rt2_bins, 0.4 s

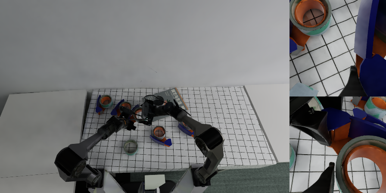R 334 34 163, 22 71 -67, 97 -10 21, 97. L 292 117 132, 41 -20 -89, -46 -89 -1, 42. Camera -95 20 1066, 52 -1 -85, -1 -100 0

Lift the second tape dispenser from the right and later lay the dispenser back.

0 107 98 156 118 136 123 0 125 119 115 134 139 133 255
